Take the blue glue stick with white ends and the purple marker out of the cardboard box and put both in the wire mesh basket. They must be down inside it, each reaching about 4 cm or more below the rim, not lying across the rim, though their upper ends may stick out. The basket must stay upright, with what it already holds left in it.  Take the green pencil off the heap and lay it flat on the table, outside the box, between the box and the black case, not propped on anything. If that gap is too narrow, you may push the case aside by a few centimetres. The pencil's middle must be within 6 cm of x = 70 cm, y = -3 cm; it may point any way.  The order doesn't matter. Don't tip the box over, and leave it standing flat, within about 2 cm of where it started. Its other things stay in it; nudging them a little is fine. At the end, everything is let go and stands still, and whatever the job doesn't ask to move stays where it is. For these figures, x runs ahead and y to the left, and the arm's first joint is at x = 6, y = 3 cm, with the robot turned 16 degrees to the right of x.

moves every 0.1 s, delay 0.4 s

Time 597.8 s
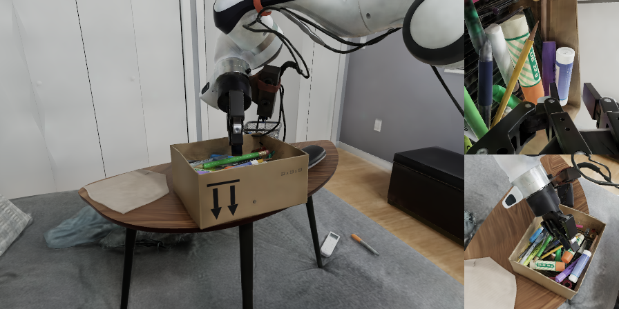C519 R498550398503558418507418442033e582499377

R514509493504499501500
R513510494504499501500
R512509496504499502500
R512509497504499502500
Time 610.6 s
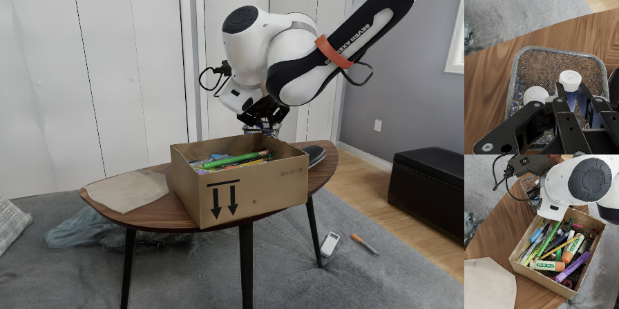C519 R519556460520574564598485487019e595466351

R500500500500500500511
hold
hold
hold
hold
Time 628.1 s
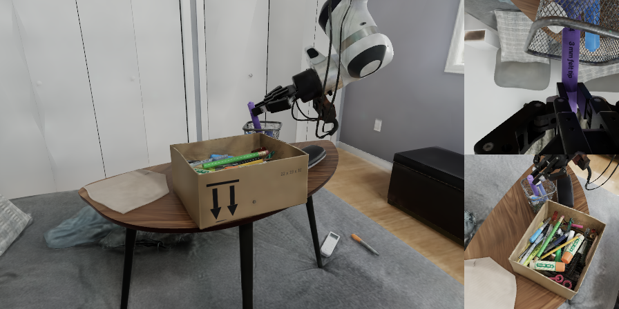C519 R509544459410542505501514401017e613464360

R498500502
hold
hold
hold
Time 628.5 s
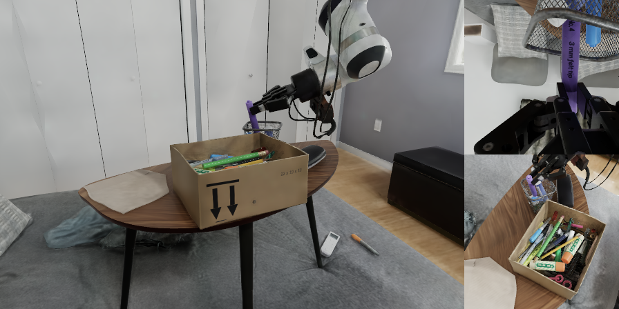C519 R508543459408540503503514401017e613464361

hold
hold
R501500499500500500514
R501500499500500500508
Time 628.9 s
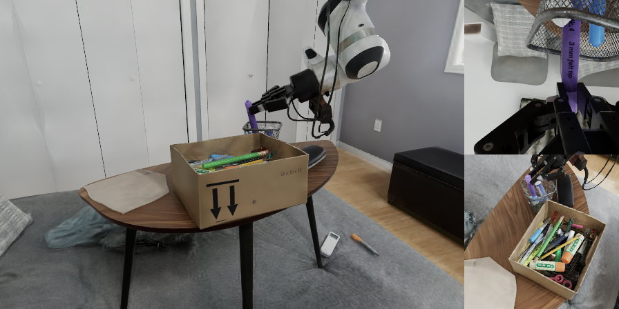C519 R507543459408540503503514401017e613465361

R501500499500500499508
hold
hold
hold
hold
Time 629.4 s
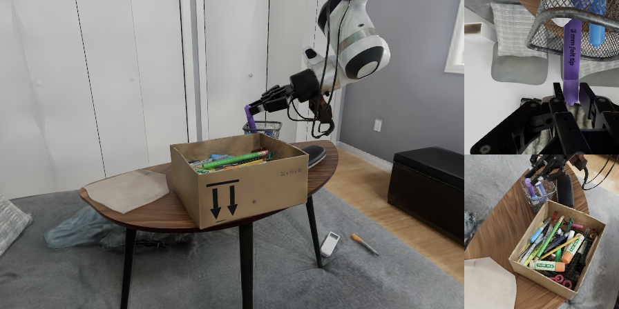C519 R507543459408540503503514401024e613465361

hold
hold
hold
R515485494500499496500
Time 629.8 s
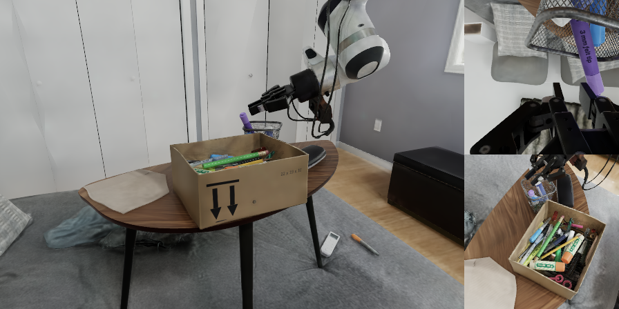C519 R507543459408540503503514401025e613464361

R530470490500499494500
R528466480499497487500
R521468469498495481500
R508479461497494476500
R497488458497494474500
R492497459497494474495
R491501464498495474495
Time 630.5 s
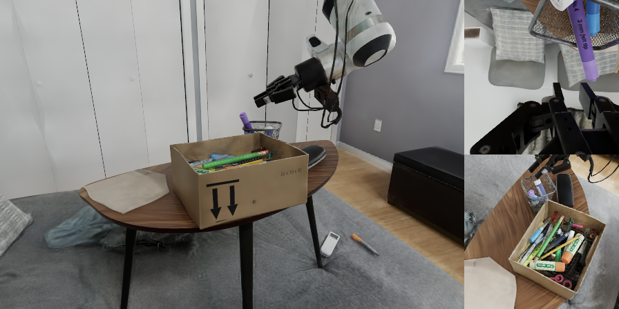C519 R512536458411546501506515401025e615462357

R491505469498495475500
R491507471498495475500
R491511473498495475500
R490514475498495474500
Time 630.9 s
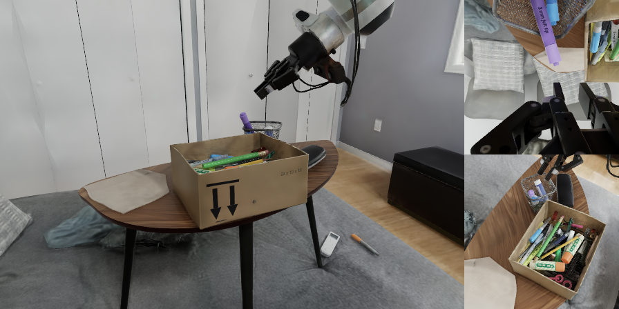C519 R511531446426567495518511402022e615458349

R489519478498495476500
R488522484498496478500
R489522489498497481500
R490520493498498485500
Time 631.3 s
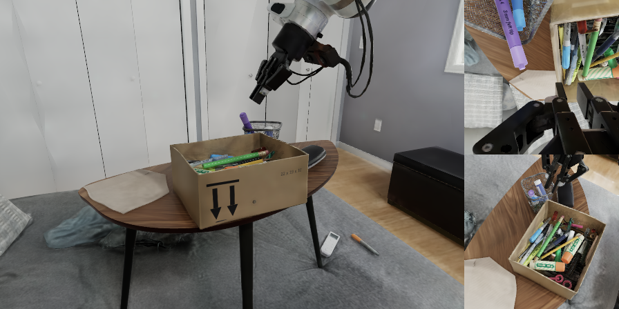C519 R509533435447584490527505404019e613458346

R491517496498499488500
R492513498498499490500
R493511499499500491500
R493509499499500492500
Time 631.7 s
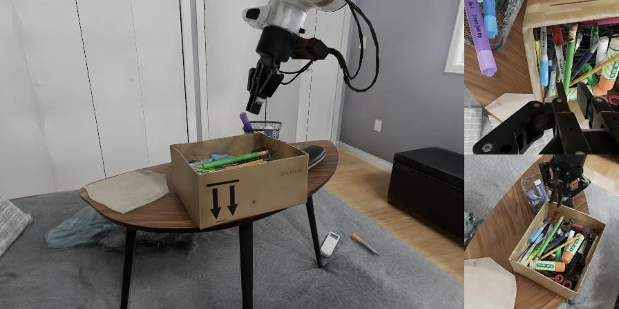C519 R507539427467593487533498406020e609459348

R493509498499500493500
R494509498499500493500
R494508499499500493500
R495506501499500495500
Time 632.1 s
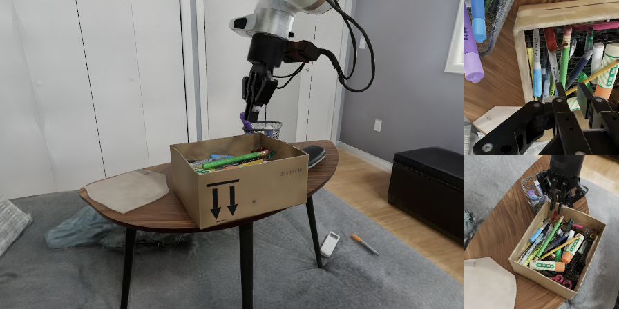C519 R506542425476596486535494406020e605461350

R495504502499501497500
R496502503
R497502503
R497501503
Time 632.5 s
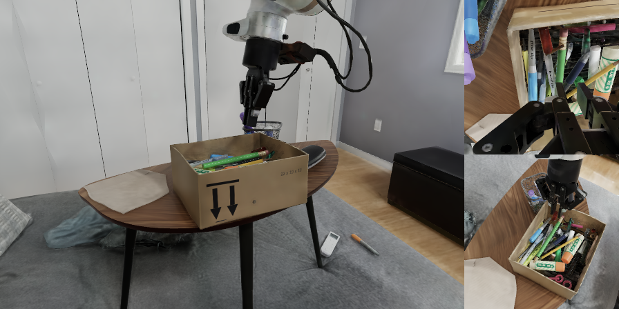C519 R505544424482597485536492407020e603462351

R497501503
R497502503
R497502502
R497501500
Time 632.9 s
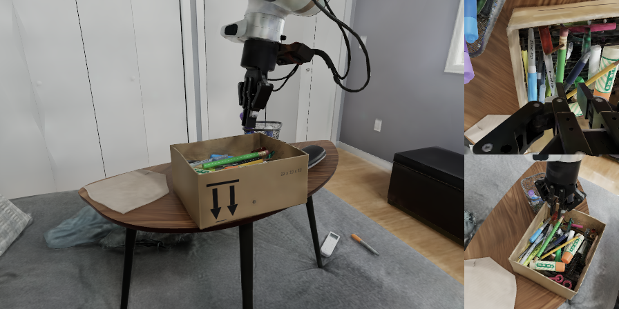C519 R505545424483597485536492407020e602463352

R498500499
hold
hold
hold
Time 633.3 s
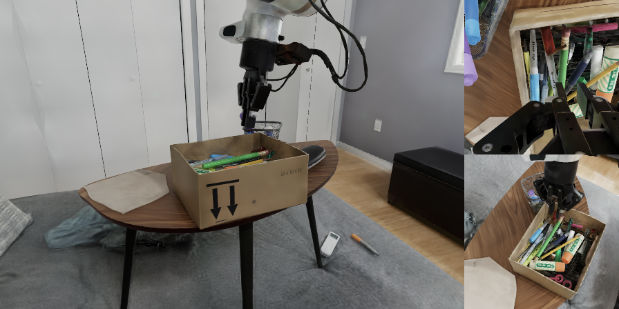C519 R504545425484597484535491407020e601464353

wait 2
R502513497
R503523496
R503526496
R502529498
R501527499
R501525500
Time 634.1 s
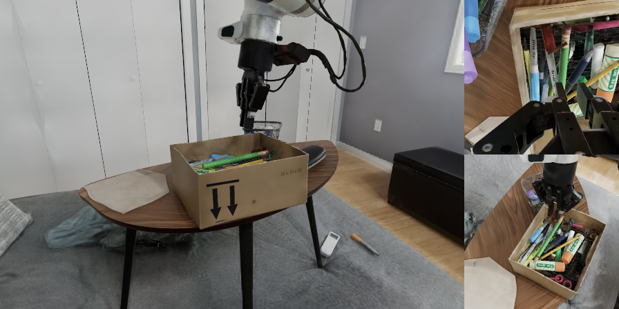C519 R504546424484597484535490407020e601464353

R500519500502499502500
R500516500502499502500
R500514501503499502500
R501513501503499502500
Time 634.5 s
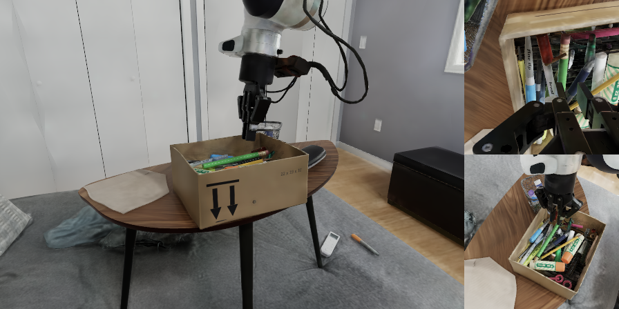C519 R505553423486597483534488407020e600465354

R501512501502499502500
R501512501502499502500
R501512502502498502500
R500512502502498502500
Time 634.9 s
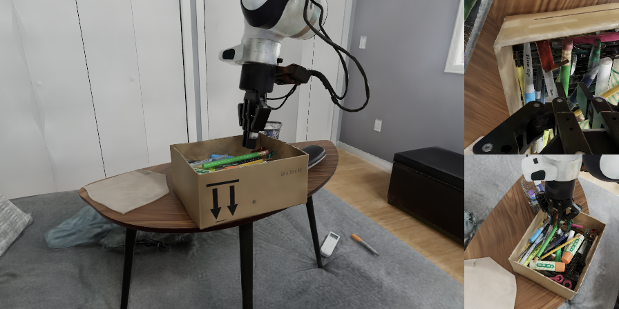C519 R505557422486597483534488407020e600465354

R500511502502498502500
R500509502502498502500
R500506502502498503500
R500505502503498503500
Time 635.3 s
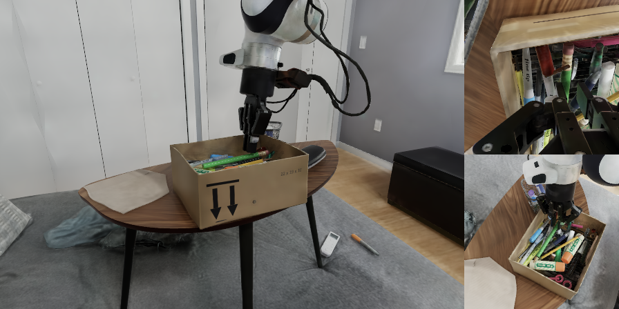C519 R505559422486598483533488406020e600465354

R500504502503498503500
R501504502502498502480
R502503500501499502480
R502501500501499501483
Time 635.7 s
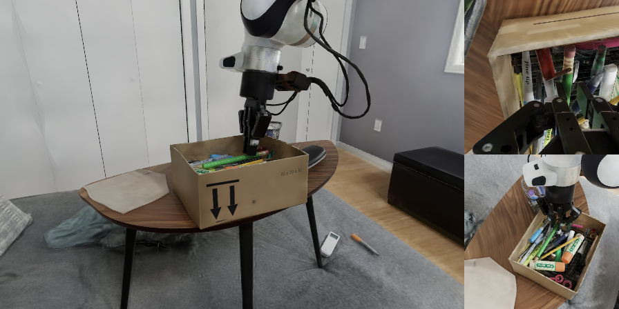C519 R505561422486598483533488406020e600465354

R502499500501500501493
R502499500500500501493
R502499500500500501493
hold
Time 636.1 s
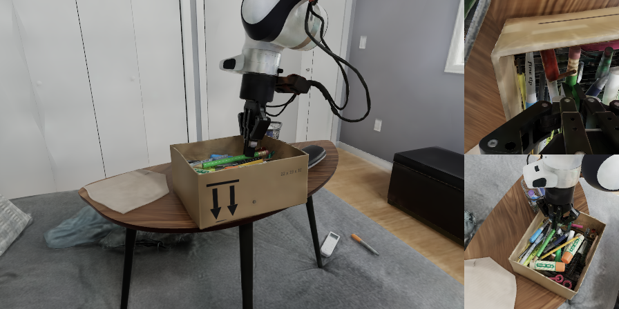C519 R505562423485598484535490407007e600465354

hold
hold
hold
R498500499
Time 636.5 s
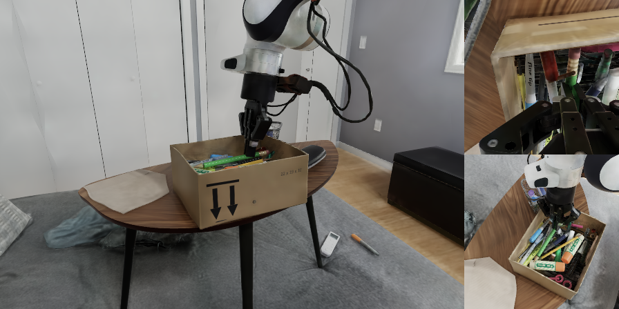C519 R505562423485598485535491407007e600465354

R498500499
R498500499
hold
hold
hold
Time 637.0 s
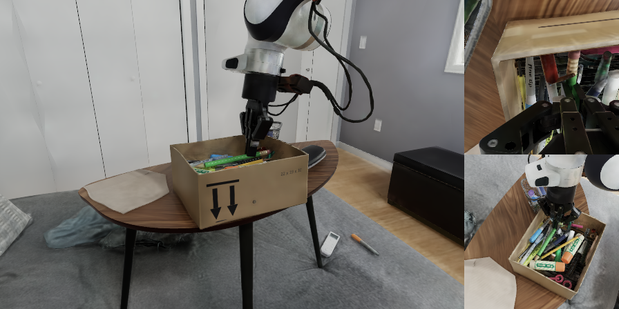C519 R506562423484598485535491407007e600465354

hold
R501496496
R503493492
R504470492500506500493
R505448493500511500493
R516443494500518500493
R528445493499524499493
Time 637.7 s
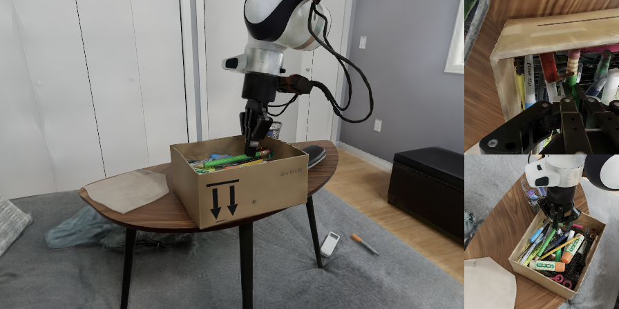C519 R505562422484597485535491407007e601464353

R541463492498527499493
R550480491498529499493
R555493490498529499493
R555499491499530500493
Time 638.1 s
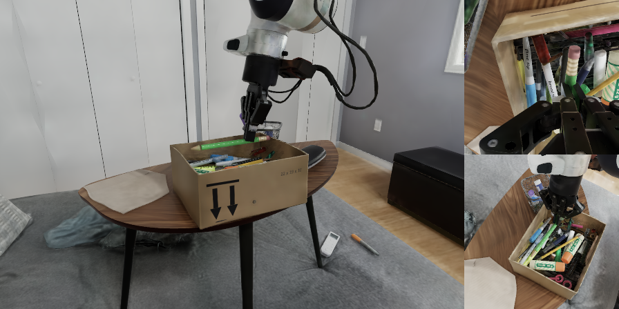C519 R505550422480597488526493404007e604461349

R555501491500530500493
R555500490500530501493
R554499490500530501493
R554498490500530501493
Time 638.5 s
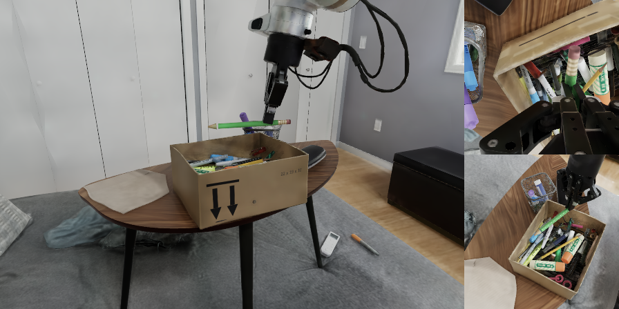C519 R517543421477597492501492400007e613456340

R553498491500530501493
R553499491501530501493
R547511492501527501493
R541522493501524501493
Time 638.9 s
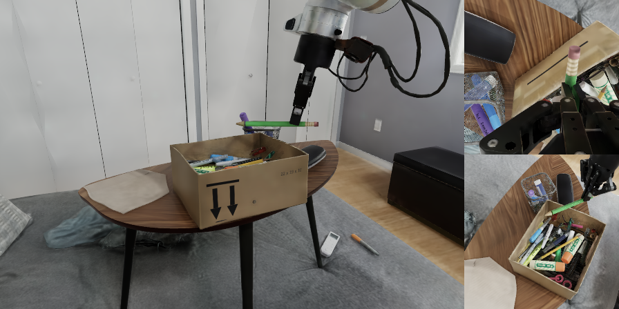C519 R532543420475597498474492404007e622453330

R533526494501519500493
R521529496500513500493
R512526498500508500493
R505522500500505500493
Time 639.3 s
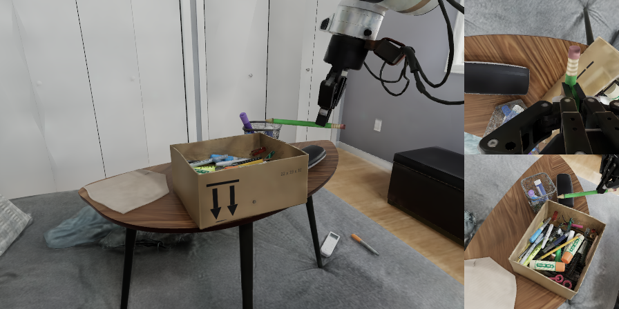C519 R545545418474596505449491414007e629452321

R502518501500503500493
R499515503
R498512503
R497511503
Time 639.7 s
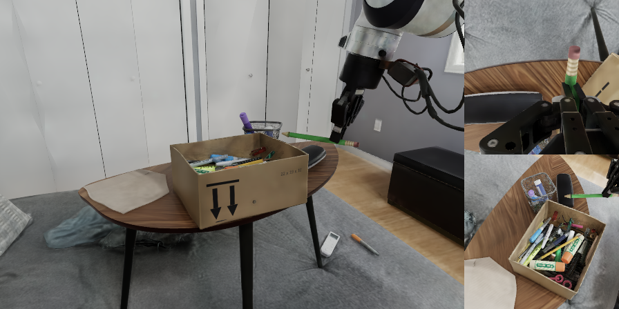C519 R552554417475596508440491420007e631452317

R496510503
R496510503
R495510503
R495507502
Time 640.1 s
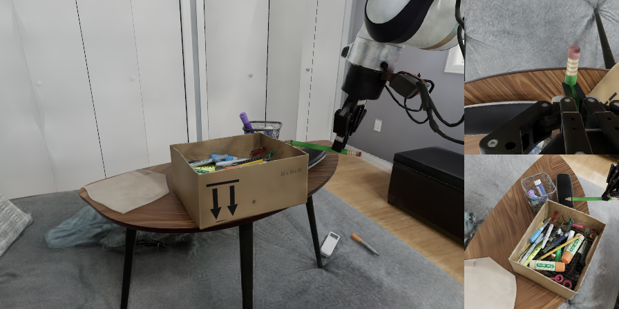C519 R553559416475596509439492421007e630452318

R495505502
R495502502
R495500502
R494500502
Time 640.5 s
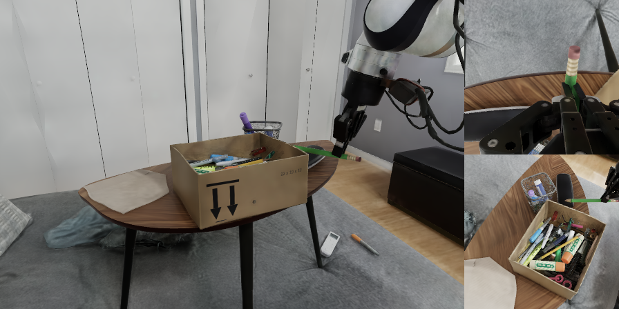C519 R553561417475597509438492422007e629452319

R494500502
R495500502
R496500502
R498499503
R499498503
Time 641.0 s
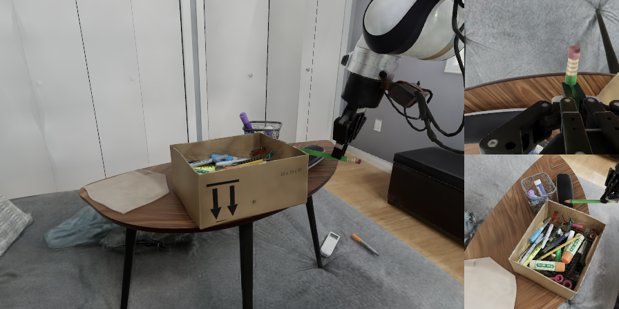C519 R553562417475597509438492422007e629452320

R499498502
hold
hold
hold
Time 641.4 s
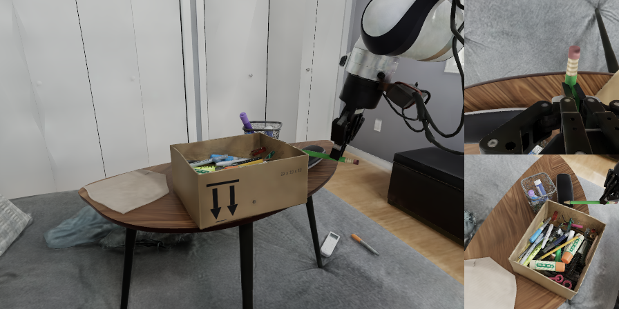C519 R552563417475596509439491421007e629452321

hold
hold
R493511505
R485522512498501501493
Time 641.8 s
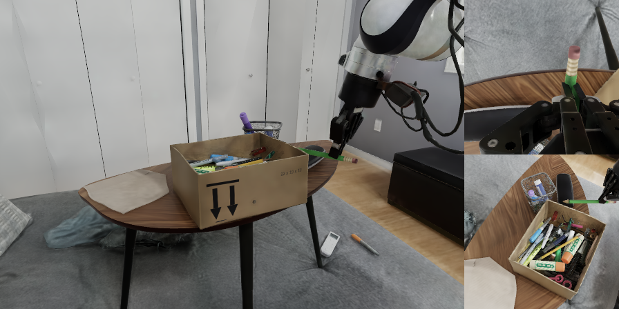C519 R552562417475596509439491422007e628452322

R484523513
R480527517
R480526519499500501493
R480524518
R484518515
R486514514
R487510512
